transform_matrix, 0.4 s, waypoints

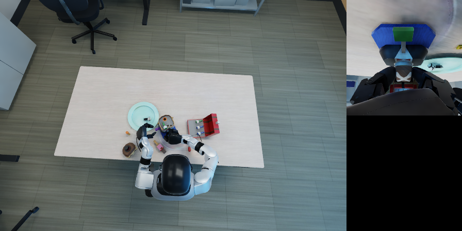R 298 46 76, 69 37 -62, -48 88 0, 23, tips -9 67 130, -9 96 128, -47 41 57. L 298 158 104, 36 -64 -68, 87 50 -1, 31, tips 4 64 123, 3 103 129, 45 46 56. Camera 65 16 1132, 32 1 -95, 8 -100 1
right matrix: -0.544 -0.477 0.690 0.298 -0.299 0.879 0.372 0.046 -0.784 -0.004 -0.620 0.076; gripper: 0.023; thumb: -0.009 0.067 0.130; index: -0.009 0.096 0.128; middle: -0.047 0.041 0.057
left matrix: -0.341 0.869 0.359 0.298 0.584 0.495 -0.643 0.158 -0.737 -0.010 -0.676 0.104; gripper: 0.031; thumb: 0.004 0.064 0.123; index: 0.003 0.103 0.129; middle: 0.045 0.046 0.056

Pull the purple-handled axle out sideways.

right matrix: -0.544 -0.478 0.690 0.298 -0.299 0.878 0.373 0.046 -0.784 -0.003 -0.621 0.076; gripper: 0.000; index: -0.010 0.096 0.128
left matrix: -0.338 0.868 0.364 0.309 0.585 0.496 -0.641 0.139 -0.737 -0.004 -0.675 0.085; gripper: 0.038; thumb: 0.003 0.065 0.123
